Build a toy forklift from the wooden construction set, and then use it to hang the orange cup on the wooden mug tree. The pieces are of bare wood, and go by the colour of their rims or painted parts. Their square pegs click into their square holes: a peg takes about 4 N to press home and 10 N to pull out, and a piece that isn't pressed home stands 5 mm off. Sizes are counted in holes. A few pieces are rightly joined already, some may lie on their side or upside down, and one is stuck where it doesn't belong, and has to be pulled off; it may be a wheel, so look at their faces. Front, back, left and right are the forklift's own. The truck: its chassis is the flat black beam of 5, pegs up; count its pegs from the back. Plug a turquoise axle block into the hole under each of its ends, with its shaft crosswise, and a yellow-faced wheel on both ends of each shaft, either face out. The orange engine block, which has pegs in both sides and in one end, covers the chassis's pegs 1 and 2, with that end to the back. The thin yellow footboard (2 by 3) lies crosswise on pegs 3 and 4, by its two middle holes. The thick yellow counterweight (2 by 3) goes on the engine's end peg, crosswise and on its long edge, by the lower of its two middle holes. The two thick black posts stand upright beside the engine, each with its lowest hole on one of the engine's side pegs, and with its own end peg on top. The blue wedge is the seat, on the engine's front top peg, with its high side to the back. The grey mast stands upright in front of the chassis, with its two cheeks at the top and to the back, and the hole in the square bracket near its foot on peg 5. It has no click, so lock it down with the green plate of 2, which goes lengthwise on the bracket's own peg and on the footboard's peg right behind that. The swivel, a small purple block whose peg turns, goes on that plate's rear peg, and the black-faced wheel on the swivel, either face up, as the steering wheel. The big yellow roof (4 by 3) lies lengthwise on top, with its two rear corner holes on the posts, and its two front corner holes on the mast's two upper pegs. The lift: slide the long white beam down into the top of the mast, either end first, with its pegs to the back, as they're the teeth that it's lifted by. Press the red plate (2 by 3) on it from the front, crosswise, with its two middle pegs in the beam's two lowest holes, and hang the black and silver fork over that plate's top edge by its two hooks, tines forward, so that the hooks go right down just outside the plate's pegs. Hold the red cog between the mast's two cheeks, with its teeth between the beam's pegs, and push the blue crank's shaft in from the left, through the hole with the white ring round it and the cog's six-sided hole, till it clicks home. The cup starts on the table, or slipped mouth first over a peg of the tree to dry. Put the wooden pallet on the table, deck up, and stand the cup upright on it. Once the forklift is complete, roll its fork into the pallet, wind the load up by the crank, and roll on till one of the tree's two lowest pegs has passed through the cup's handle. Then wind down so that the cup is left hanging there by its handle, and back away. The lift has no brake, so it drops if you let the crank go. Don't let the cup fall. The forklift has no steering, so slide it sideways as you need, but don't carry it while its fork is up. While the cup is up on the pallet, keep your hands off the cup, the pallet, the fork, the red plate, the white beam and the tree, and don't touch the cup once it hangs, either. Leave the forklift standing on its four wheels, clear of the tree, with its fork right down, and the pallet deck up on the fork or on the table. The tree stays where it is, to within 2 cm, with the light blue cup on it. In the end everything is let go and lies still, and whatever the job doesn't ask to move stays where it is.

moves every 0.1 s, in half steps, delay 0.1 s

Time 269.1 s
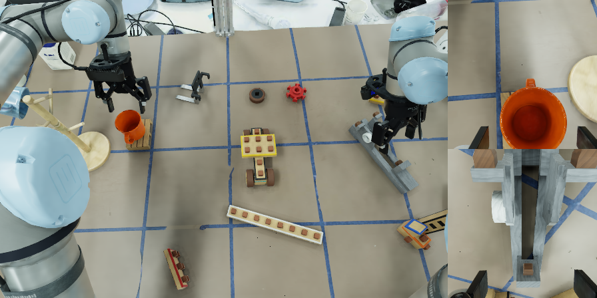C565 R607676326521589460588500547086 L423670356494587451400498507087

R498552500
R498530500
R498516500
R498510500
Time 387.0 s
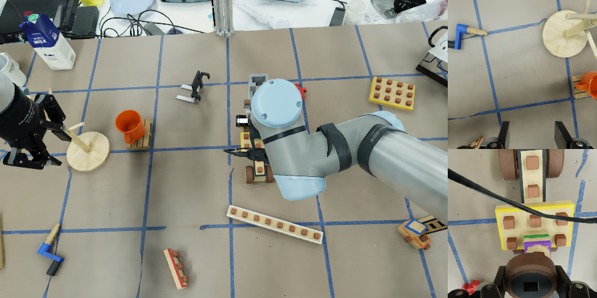C565 R518664340502593537400500505051 L414622306500600500516500599049

R492504502
R492504502
R492502502500496500490
R492502502
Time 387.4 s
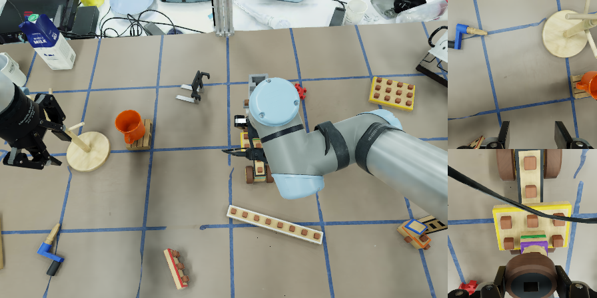C565 R517664340502593537400500504051 L414622306500600500516500599049

R492502502
R490502504
R492504504500496500490
R494504502
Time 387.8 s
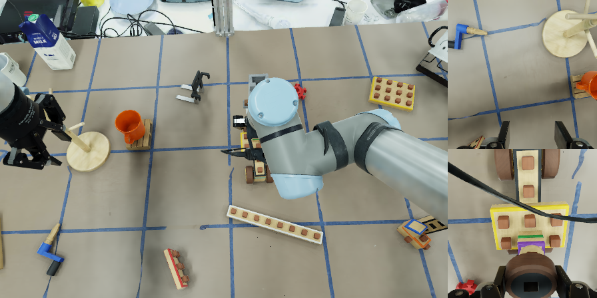C565 R516664340501593537400500503051 L414622306500600500516500599049

R496504502
R496502502
hold
hold
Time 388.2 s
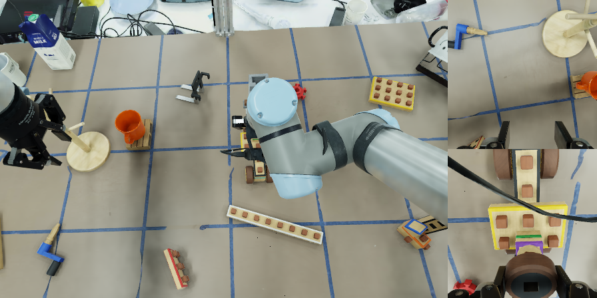C565 R516664341501593537400500501051 L414622306500600500516500599049

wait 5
R500500500500490502490
R500498500500478506490
R500498500500466508490
R502496500500460510490
R502496500500468508490
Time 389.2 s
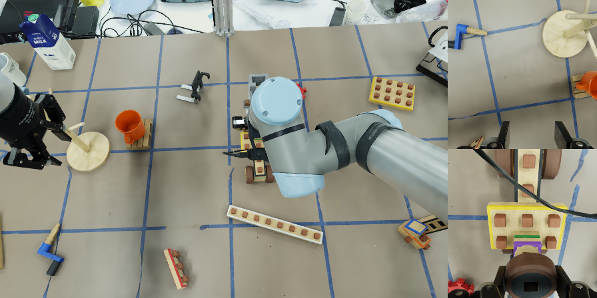C565 R515664341496593536400498494051 L414622306500600500516500599049

R502496500500476506490
R502496500500486504490
R502496498500494502490
R502498498
